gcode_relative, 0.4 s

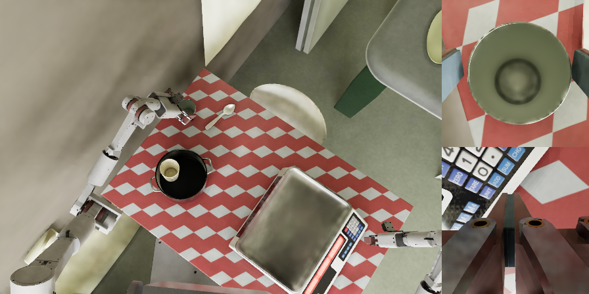R 258 -480 72, 3 24 -97, 16 -96 -23, 0. L 666 160 68, 34 -43 -84, -77 -63 0, 77. Camera 130 -9 1406, 29 3 -96, 10 -100 0

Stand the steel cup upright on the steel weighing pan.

T2 G91 G1 X0.0 Y0.0 Z-0.5 A-0.1 B0.2 C0.4 S74.4
